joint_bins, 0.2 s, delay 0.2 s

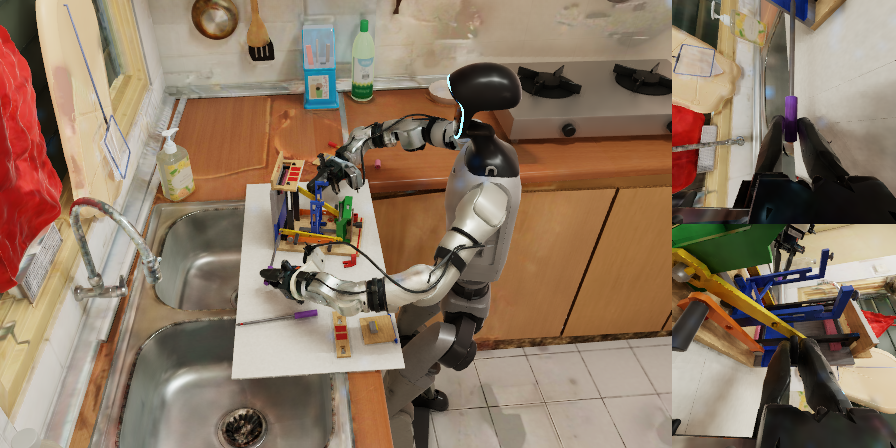R joints -63 -46 72 60 -23 -67 -23, 384 -70 91, 45 89 -8, 20 -1 98, 8. L joints -37 52 -28 40 15 -32 -23, 420 205 57, 78 -46 -42, -49 -5 -87, 13. Camera 143 1033 919, 12 -76 -64, -99 -16 0

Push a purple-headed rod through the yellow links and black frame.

128 128 128 128 128 128 128 0 129 127 128 121 128 135 128 0
